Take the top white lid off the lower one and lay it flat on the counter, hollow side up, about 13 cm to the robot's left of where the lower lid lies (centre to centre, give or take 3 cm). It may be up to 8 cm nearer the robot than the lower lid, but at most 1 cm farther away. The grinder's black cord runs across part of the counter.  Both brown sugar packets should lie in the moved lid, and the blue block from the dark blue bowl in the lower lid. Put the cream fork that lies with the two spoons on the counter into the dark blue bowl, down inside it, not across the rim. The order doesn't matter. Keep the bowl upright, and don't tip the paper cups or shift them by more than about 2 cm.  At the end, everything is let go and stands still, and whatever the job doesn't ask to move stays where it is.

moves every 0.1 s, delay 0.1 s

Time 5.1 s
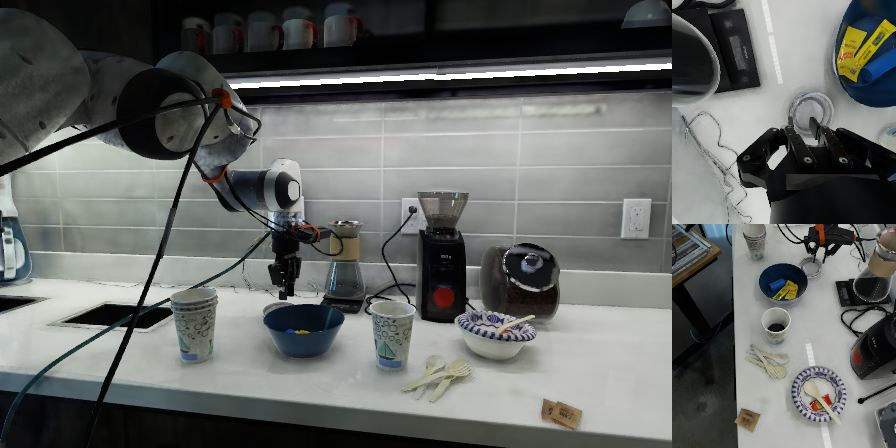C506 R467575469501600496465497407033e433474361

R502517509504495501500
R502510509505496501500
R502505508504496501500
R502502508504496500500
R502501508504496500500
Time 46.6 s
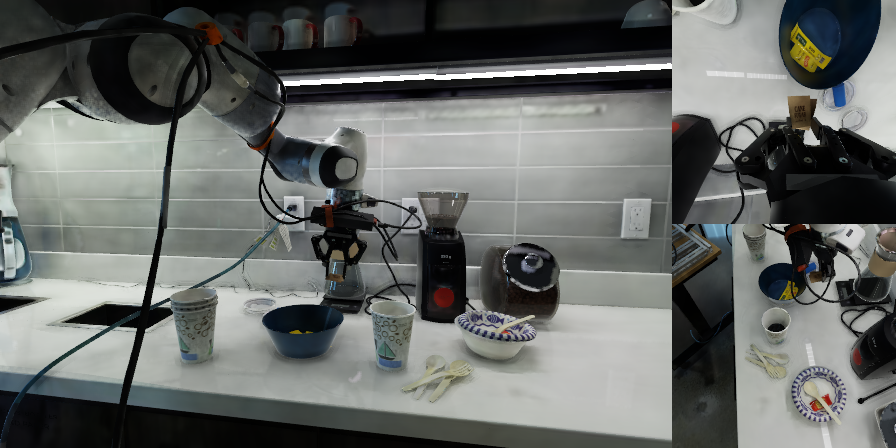C506 R495558463487598516401486508038e438470354

R432522560505490513490
R430523558505490513490
R426526549505492512490
R423527541504494511490
R427526531503497509490
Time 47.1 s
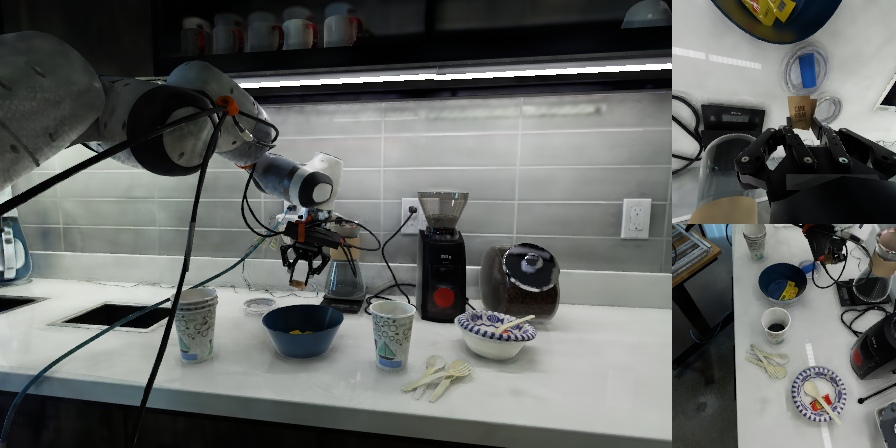C506 R468569481472595516404473496038e436481364

R433524526504499507490
R448517520504501505490
R459512513503501504490
R475505508503502503490
R486500505503502503490
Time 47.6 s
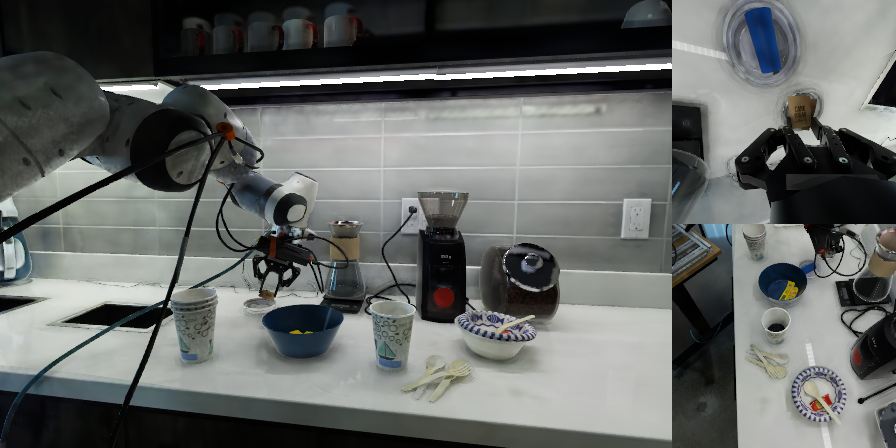C506 R449577488467593516406468493038e432484368

R492497504503502502490
R494496503503502502490
R494496503503502502490
R494496503503502502490
R494497501
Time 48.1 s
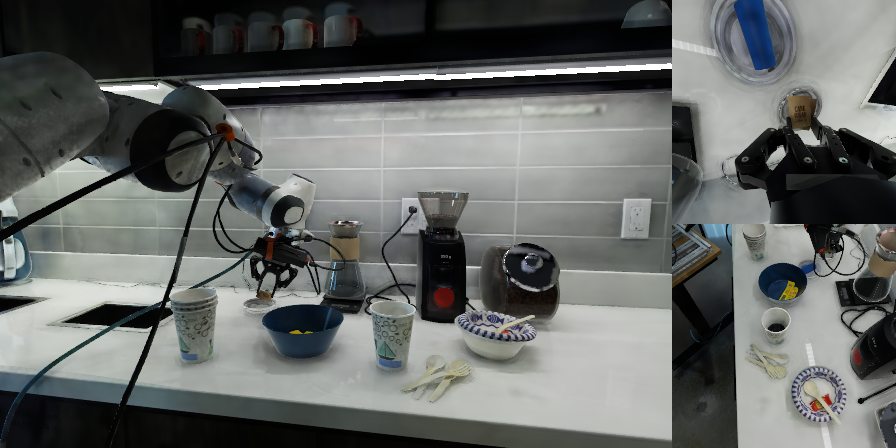C506 R448577489466593518406467494038e432484368

R496497498
R498496497
R499496496
R500496497
R500498499
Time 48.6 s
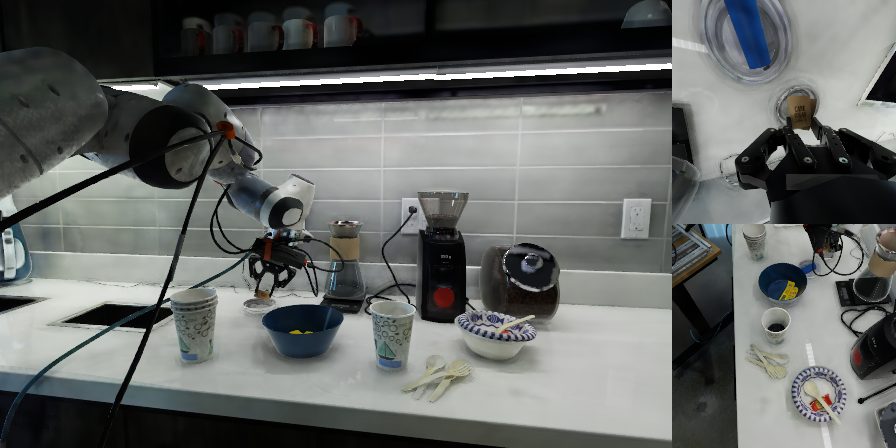C506 R447576489465592519406466495038e432483367

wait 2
R500502501
R500502501
R501501501
R501501502
R501501502
R501501502
R501501502
R497506505
R494511508
R493517509
R494522509
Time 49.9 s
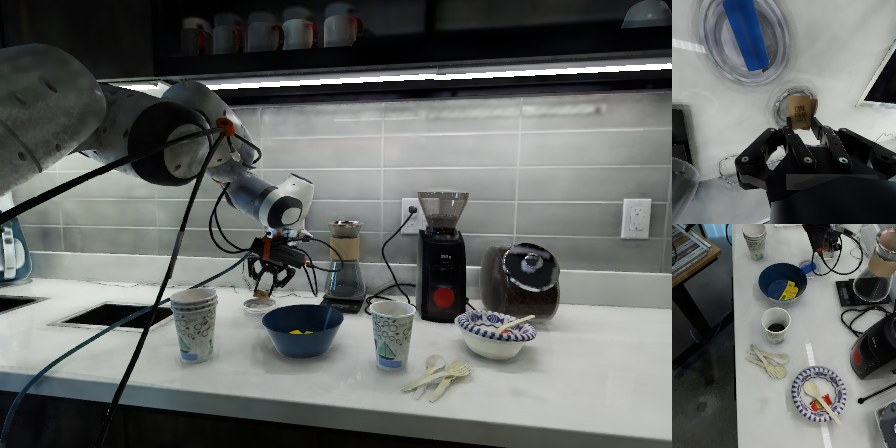C506 R446577489465592519406466494038e432483367

R497518508
R500512507
R502506506500500499514
R502502506500500499511
R502501506500500499511
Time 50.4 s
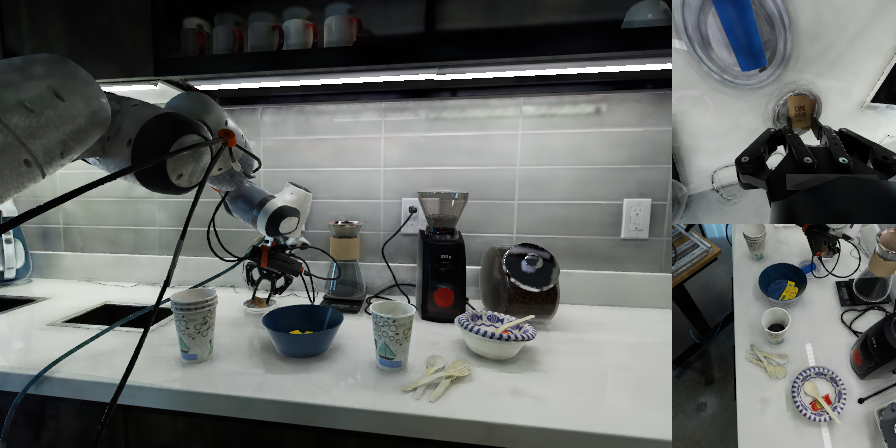C506 R445582490465592519406465495045e432485368

R501502504
R501503502
R501503500
R501502498
R501501498
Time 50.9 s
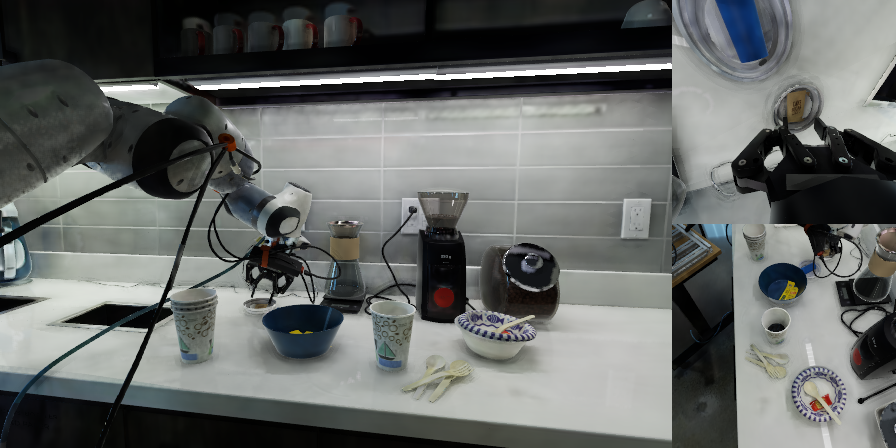C506 R445582492465592520406466494050e432486369

R501499497
R500499497
R500499497
R505490495
R509480493
R529471489498503498500
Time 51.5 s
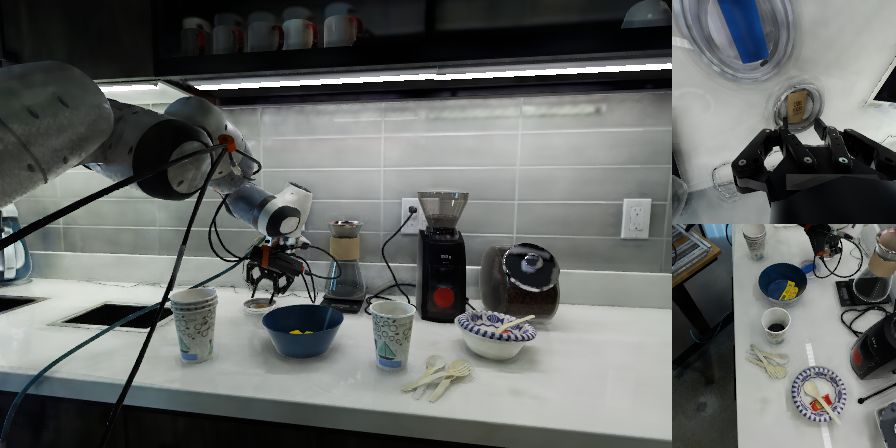C506 R446581491466592519406466495050e432486369

R547465485497506497500
R566462476496510496486
R577463469495513495486
R579467459494515495490
R577471453493517495500
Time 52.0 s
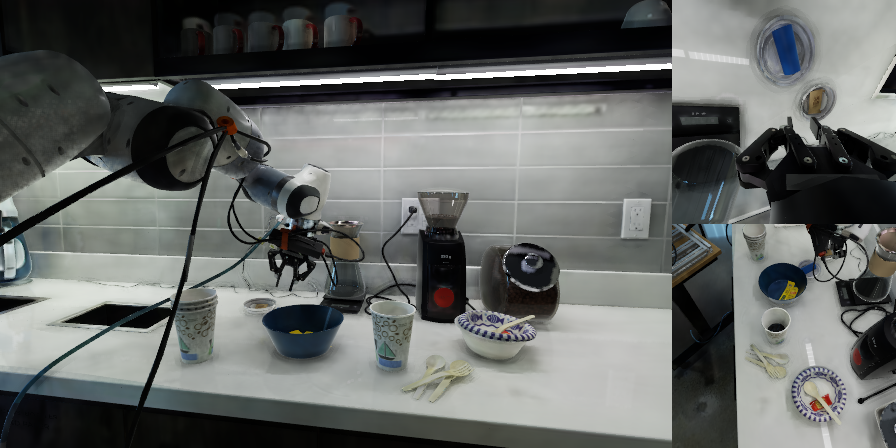C506 R470569484474595518404472508035e435483365

R573473448493518496500
R570475445493519496500
R568475442493520496500
R567476441493520495500
R565477439492520496500
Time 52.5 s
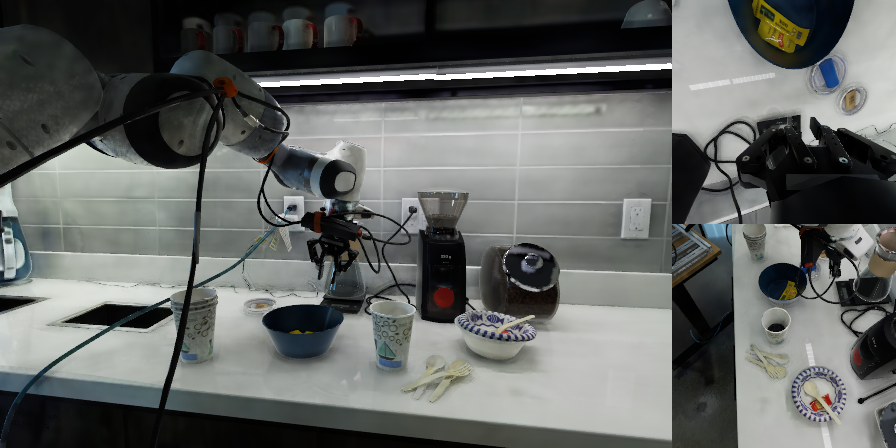C506 R500560466485598515408481534035e440479359

R564478439492520496500
R563481437493520497500
R564482437494521498500
R561487433495522499500
R559490430496522501500
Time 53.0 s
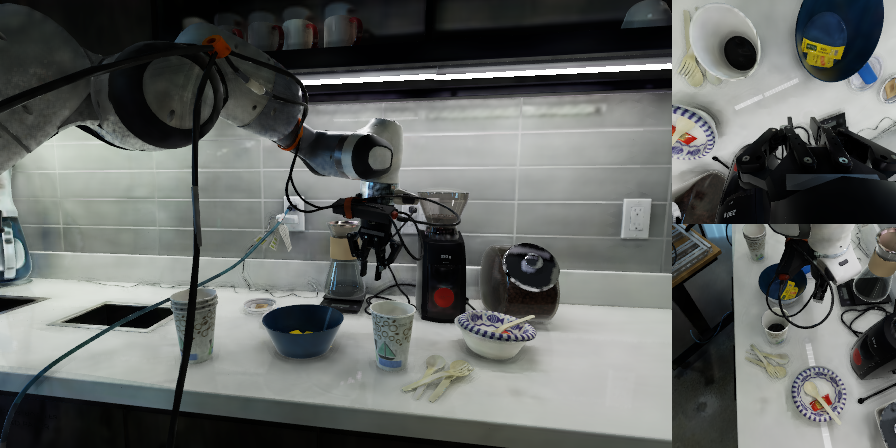C506 R526553443494599509420490559035e445476352

R554495426497523503500
R550498423498524504500
R546500423499524505500
R543501423500525506500
R532509430501523507500
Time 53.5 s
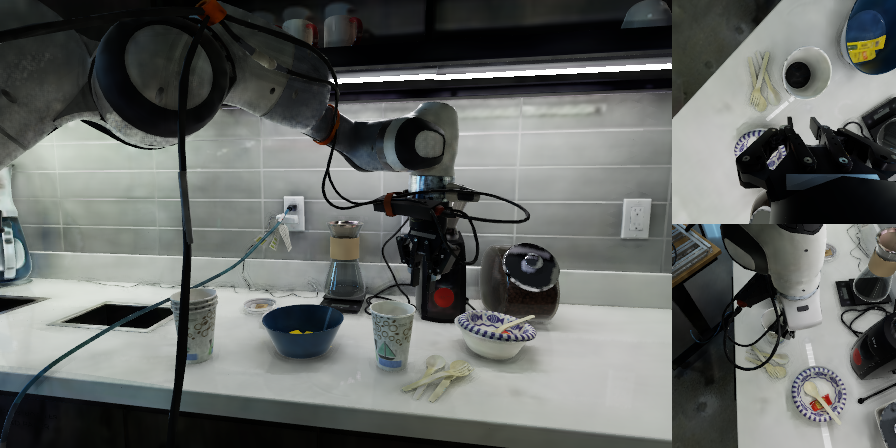C506 R548552414496600504441494580035e451475344

R524516437502521507500
R508529454502516506500
R494541468502512506500
R485544483503508505500
R482542492504506503500
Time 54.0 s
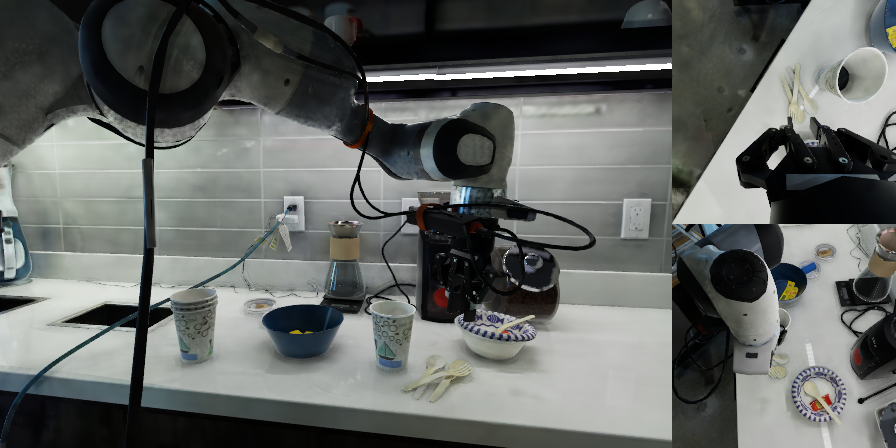C506 R554561395491600502458494591035e455475338

R485528496504504502500
R488515498504503501500
R491504500505502500500
R492499501505502500500
R492498501505502500500
